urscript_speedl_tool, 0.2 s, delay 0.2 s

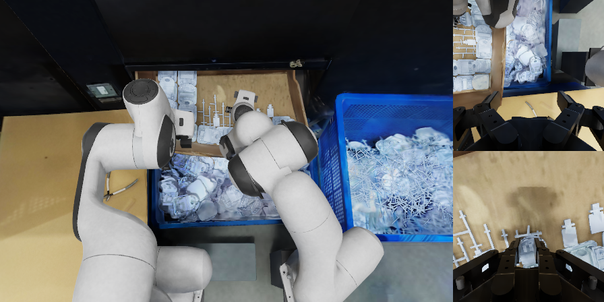R 52 1223 633, 0 87 49, 97 11 -19, 20. L -168 867 324, 1 100 -1, 1 -1 -100, 85. Camera 1622, -1 94 35, 100 1 0

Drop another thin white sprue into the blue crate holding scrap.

speedl(in_tool([0.044, 0.004, 0.051, 0.01, -0.01, 0.07]), a=5) # right
rq_move(195) # right
speedl(in_tool([0.000, 0.000, 0.000, 0.00, 0.00, 0.00]), a=5) # left
rq_move(0) # left
